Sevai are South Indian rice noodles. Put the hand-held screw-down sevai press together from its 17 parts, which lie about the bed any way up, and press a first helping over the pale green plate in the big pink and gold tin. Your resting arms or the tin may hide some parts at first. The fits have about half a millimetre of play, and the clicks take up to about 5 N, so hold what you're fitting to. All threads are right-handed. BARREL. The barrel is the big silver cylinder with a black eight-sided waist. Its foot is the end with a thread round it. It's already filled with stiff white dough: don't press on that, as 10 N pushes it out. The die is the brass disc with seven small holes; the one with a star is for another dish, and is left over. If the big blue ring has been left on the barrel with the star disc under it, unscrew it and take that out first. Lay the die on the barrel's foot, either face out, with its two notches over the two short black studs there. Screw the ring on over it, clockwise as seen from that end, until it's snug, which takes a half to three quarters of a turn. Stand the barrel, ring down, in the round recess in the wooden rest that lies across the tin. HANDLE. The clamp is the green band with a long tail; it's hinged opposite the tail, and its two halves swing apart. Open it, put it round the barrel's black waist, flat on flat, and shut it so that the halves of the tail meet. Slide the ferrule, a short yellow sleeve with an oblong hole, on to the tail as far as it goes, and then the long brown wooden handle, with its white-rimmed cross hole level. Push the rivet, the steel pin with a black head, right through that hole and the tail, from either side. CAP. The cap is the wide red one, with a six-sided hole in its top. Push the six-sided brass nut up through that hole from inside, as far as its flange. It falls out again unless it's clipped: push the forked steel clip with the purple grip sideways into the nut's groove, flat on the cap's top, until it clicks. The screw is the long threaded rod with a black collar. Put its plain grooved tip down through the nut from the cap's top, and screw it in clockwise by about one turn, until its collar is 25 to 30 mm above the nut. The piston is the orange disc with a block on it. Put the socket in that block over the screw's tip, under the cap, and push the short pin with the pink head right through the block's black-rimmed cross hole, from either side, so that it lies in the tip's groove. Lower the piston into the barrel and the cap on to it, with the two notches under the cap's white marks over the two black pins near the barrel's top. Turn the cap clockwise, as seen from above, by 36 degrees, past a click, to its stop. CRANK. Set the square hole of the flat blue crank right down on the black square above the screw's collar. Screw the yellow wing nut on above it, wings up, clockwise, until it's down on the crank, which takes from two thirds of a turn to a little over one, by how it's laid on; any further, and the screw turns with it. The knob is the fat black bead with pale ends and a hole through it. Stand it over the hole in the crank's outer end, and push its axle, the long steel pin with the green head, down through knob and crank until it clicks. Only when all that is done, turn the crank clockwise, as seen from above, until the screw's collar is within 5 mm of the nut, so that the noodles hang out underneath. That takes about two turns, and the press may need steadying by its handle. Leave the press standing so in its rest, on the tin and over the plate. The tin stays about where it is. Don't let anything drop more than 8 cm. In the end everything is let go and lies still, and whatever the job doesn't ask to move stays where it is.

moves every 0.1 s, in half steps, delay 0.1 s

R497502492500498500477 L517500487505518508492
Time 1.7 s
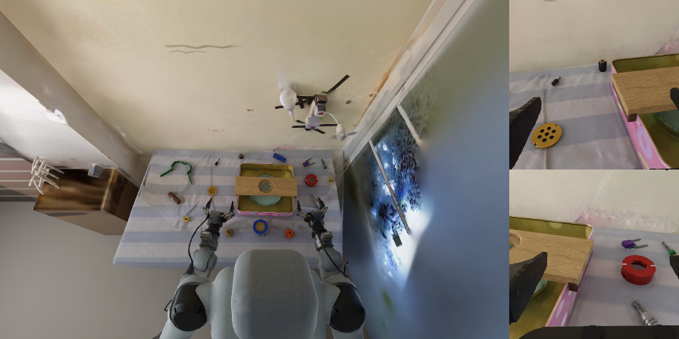C564 R559782346486526596599498515101e580758183 L456780345516525595599497484100e415754187

R493504486500498500477 L534500476509536517492
R489508477498496500484e531474486 L538512464510548525494
R486508473498496500495e539470485 L545516461514554527500
R480512465498494498500 L543528459514556529500
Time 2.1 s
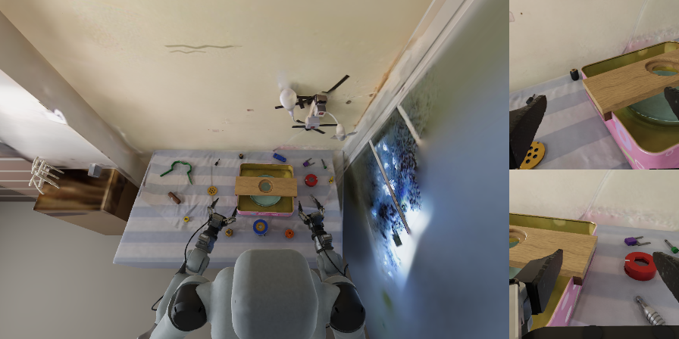C564 R557783343484526595599498517079e583756181 L465780340540521589590510458093e404747189

R477512458500492500500 L543534459514556529500
R473516448498490500500 L542532465516556531500
R470522440496490500500 L542528467516556531500
R466522438498490500500e522448467 L538520472516554533500
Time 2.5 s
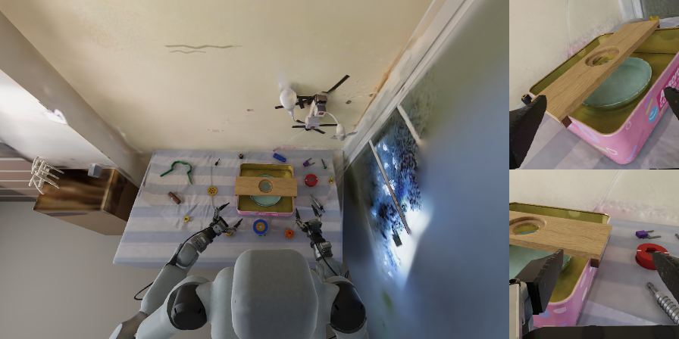C564 R553785334479526594598497522078e586748175 L475786331569524569561533428093e389740200

R464524436498488500500e524448471 L536514476516552535500
R462528435496488500500 L531506482518552535500
R460532437494488500500 L527500486518552537500
R458532439496486500500 L525496492517550539500
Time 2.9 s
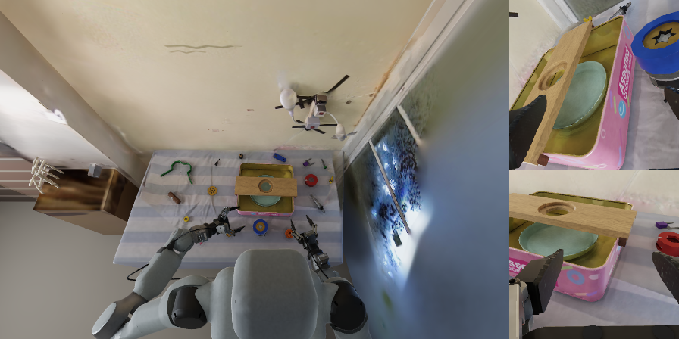C564 R545789321471527592595498531078e589738169 L483790324583540538512554417093e380738218

R458532441496486500500 L525490492519548539500
R458534441494486500500 L527488492519548539500
R454532443496484500500 L527488492519550539500
R449536451496482500500 L528486494521550539500
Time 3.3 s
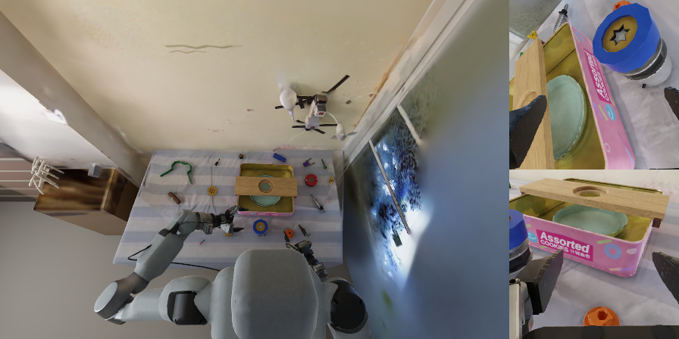C564 R536795310462529588591498540078e591734167 L487790321577562514466560427093e379740236

R447540458496482500500 L530488494520550537500
R442540472496480500500 L533486492520550537500
R437542482496480500500 L530488494520550537500
R438540494496480498500 L531488492520552537500e536490631
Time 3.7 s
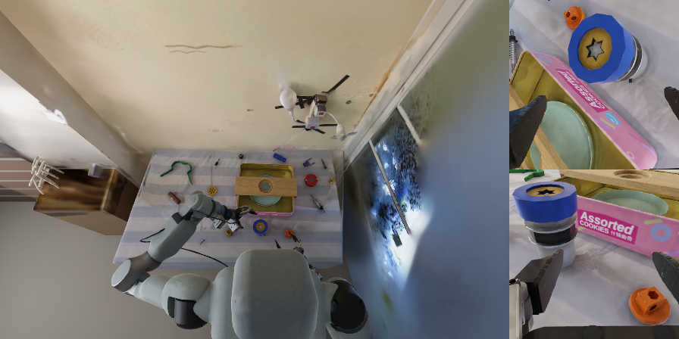C564 R526801303452531582586499551078e593735169 L491789318561579500432553450093e384744255

R438540498496480498500 L531490492519550539500e539474635
R445534510498482500500 L525494490519550541500
R453532517498484500500 L529494488517552539500
R465524520498486500500 L521498489519552541500e546358659
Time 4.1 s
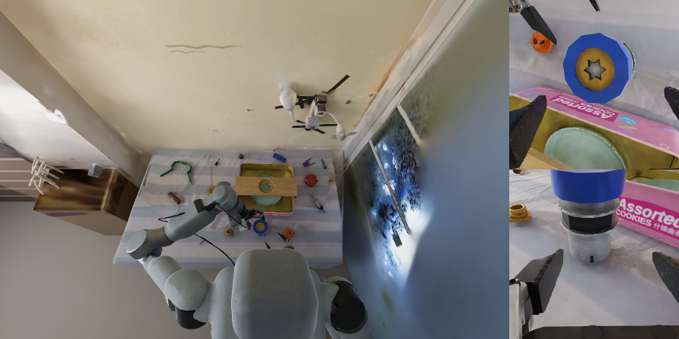C564 R513809304441533573578500563078e593744176 L498788315532594492406532490093e395734286

R469520518498488500500 L516500493519552543500
R477518515500492498500 L512500493517548541500
R479514511500494498500 L512500495518542537500e604370603
R488510505 L504500500511524523500e562416556
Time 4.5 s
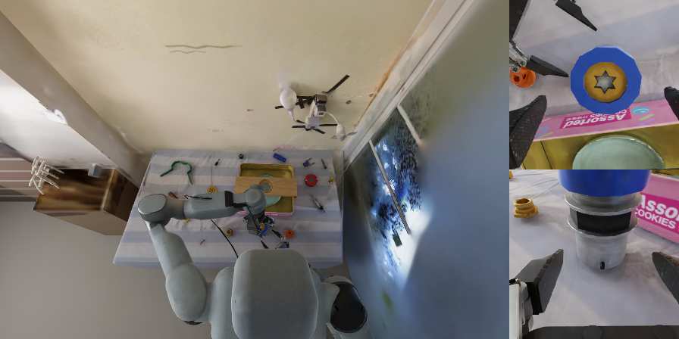C564 R508812307437534569574499568078e594750181 L502788313507600497403508522093e406714308

R496502504 L496500506505508508500
L494502506
hold
hold
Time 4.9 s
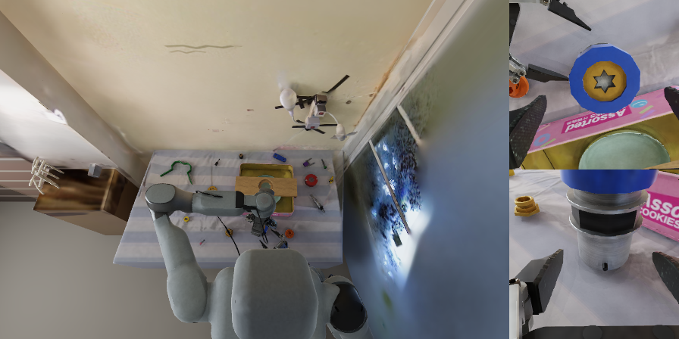C564 R507813308436534569573499568078e593752182 L502788313500600500404500529093e413705314

hold
R487504511
R476506523500498500500
R470506530
R472510532
R472512526
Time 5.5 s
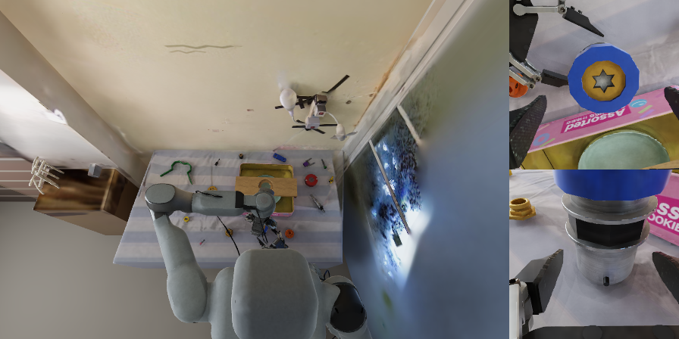C564 R502815313435535568572499569078e590756186 L502788313500600500404500529093e413705314

R476512523
R487508513
R496502506
hold
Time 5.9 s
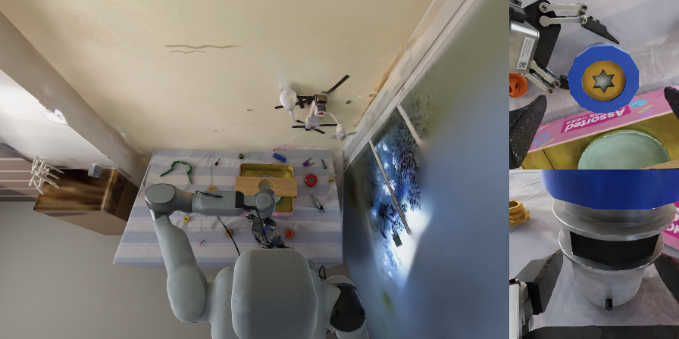C564 R499816316435534568572499569078e588760189 L502788313500600500404500529093e413705314

hold
hold
R498500500500500500464
R500500500500500500464
R500500500500500500474
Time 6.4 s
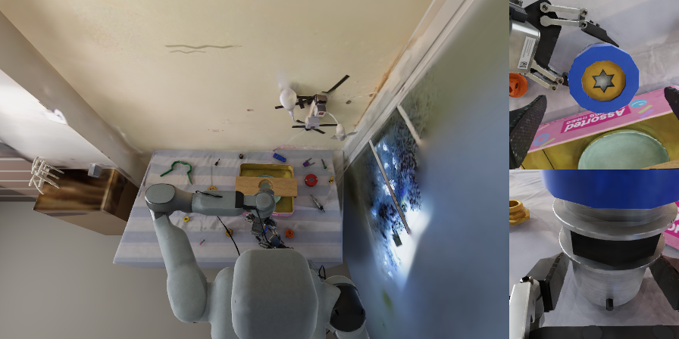C564 R499816316435534568572499569056e588760189 L502788313500600500404500529093e413704314

R500500500500500500487
R500500500500500500487
R500500500500500500487
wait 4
Le504470506
Le509440511
Le513428511
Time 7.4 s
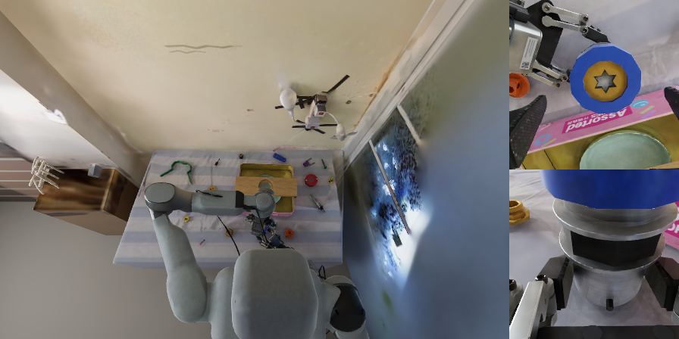C564 R499816316435534568572499569056e588760189 L502788313501600500404501529093e413701315

Le517424509
Le520418507
Le524410506
Le528406502
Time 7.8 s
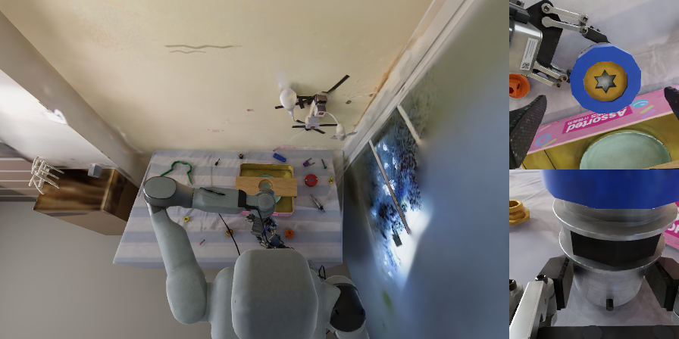C564 R499816316435534568572499569056e588760189 L503788313500600500404500530093e417688316

L496500504e532404500
L496500504e536404496
L496498504e541404493
L496498504e545406491
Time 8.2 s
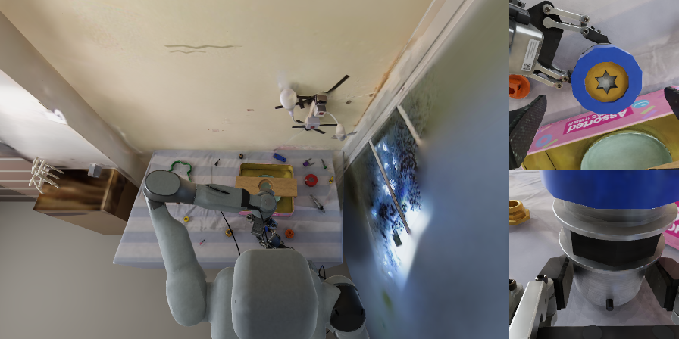C564 R499816316435534568572499569056e588760189 L503788313500600500405500530093e421676317

L496500506e547408487
L496500504e551410485
L496500504e543426485
L496498506
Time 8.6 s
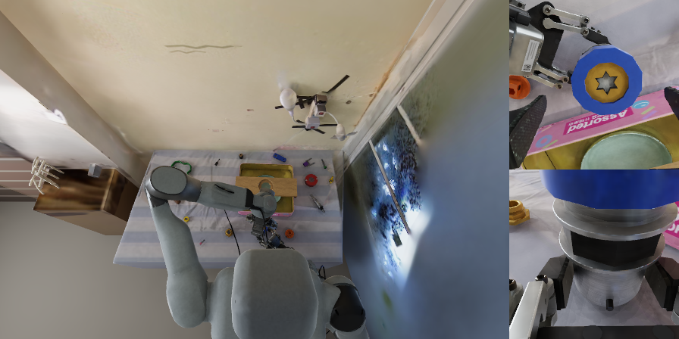C564 R499816316435534568572499569056e588760189 L502788313500600500405500530093e427663315

hold
hold
hold
L500514500
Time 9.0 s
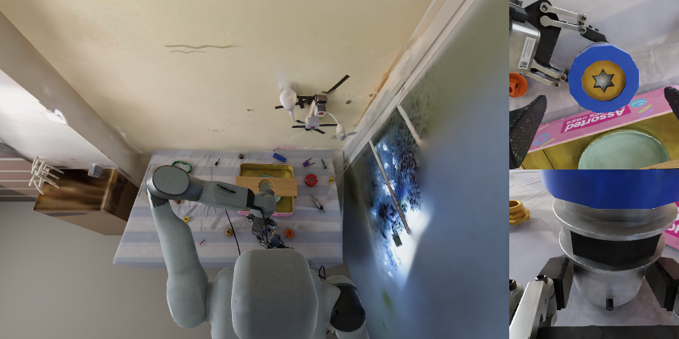C564 R499816316435534568572499569056e588760189 L502788313500600500404500529093e430660315

L498528498
L496540498
L498546496e493550518
L498546498e489556517
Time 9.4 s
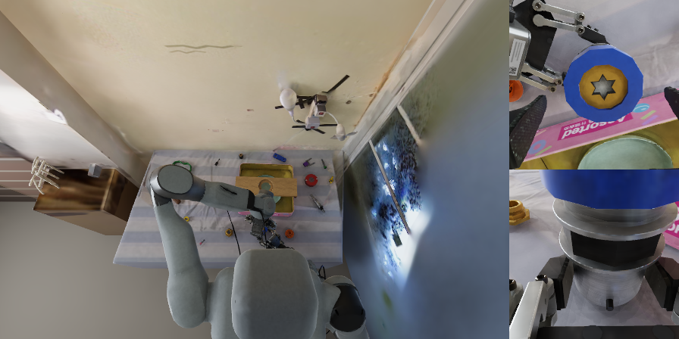C564 R499816316435534568572499569056e588760189 L502794313500600501404499529093e431662316

L502542494
L502522498
L502508498
hold
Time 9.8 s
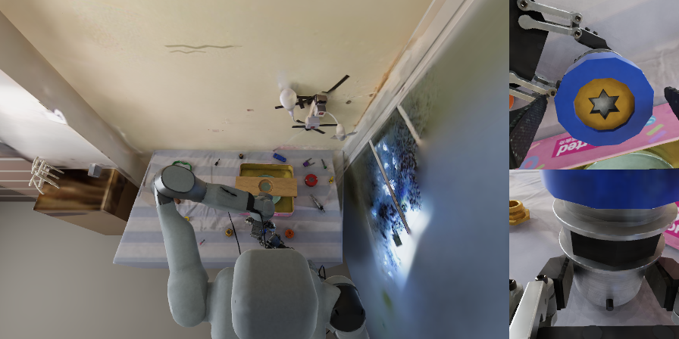C564 R499816316435534568572499569056e588760189 L501800313500600501404500529093e430670318

hold
hold
L502500500498500498464
L500500500498500498464
L498500502500500500473
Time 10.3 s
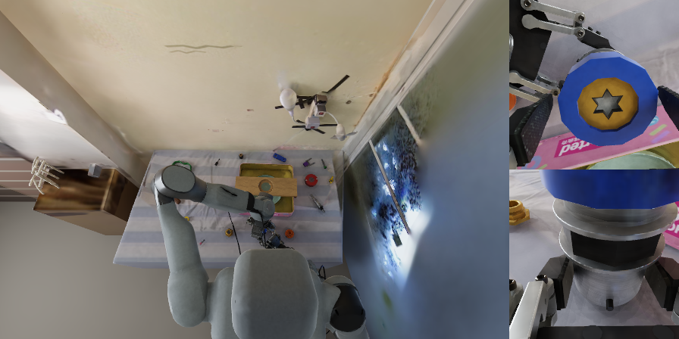C564 R499816316435534568572499569056e588760189 L502800313501600500404500529078e430670318

L500500500500500500488
L500500500500500500488
L500500500500500500487
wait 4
L500500500500476500490
L500500500500450500490
L500498500500432500490
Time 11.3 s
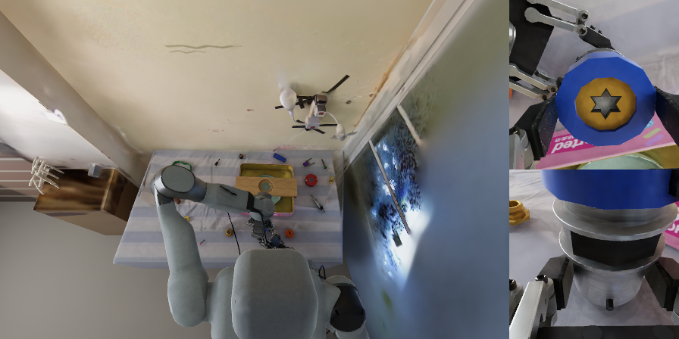C564 R499816316435534568572499569056e588760189 L502800313500600500401500517071e429671318

L500498500500422500490e466538500
L500498500500418498490e462544498
L502498498500418498490
L502498498498432498490
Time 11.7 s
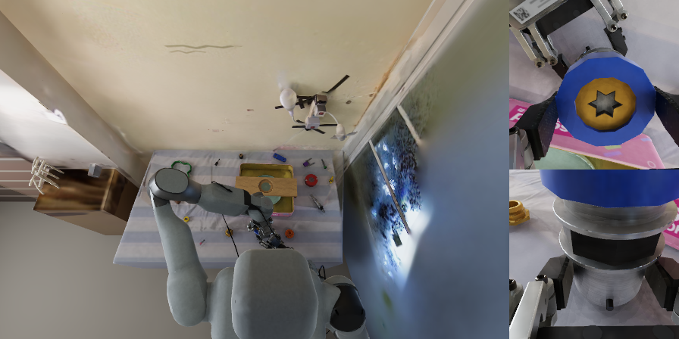C564 R499816316435534568572499569056e588760189 L501800313500600501412500452071e424677318

L502498498498444498490
L502498498500446500490
L502498498500448500490e558406500
L498496502502438502490
